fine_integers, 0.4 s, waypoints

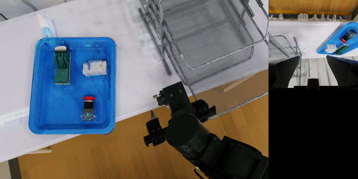R 340 -68 156, 66 11 -75, -8 99 7, 66. L 248 253 249, 99 0 -15, -1 100 -3, 86. Camera 278 34 749, 22 -7 -97, -32 -95 0
33969,-6782,15581,-655,24152,1268,6609,24787,25256,24883,-320,17193,-232,8560

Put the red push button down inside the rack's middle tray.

38809,6498,11300,2697,28327,2901,6630,24789,25256,24880,-318,17194,-230,8560
